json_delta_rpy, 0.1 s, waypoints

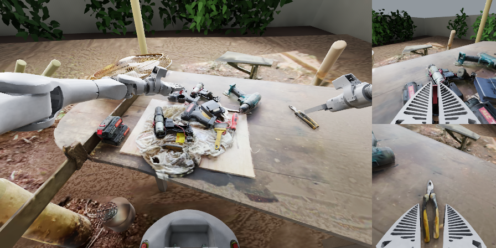R 632 -622 74, 58 2 -82, 21 -97 12, 57. L 803 51 100, 64 -65 -40, -72 -70 0, 11. Base. Head 0 45. Camera 47 24 559, 71 0 -71, 0 -100 0

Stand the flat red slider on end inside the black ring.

{"right": {"position": {"x": 0.9, "y": 0.1, "z": -0.4}, "rotation": {"roll": -0.2, "pitch": 0.4, "yaw": 0.1}, "grip": 0.49}, "left": {"position": {"x": -1.3, "y": 1.1, "z": -28.5}, "rotation": {"roll": 0.1, "pitch": 0.0, "yaw": -0.2}, "grip": 0.06}, "base": {"forward": 0.0, "left": 0.0, "turn_left": -0.1}, "head": {"pan": 0.0, "tilt": -0.2}}
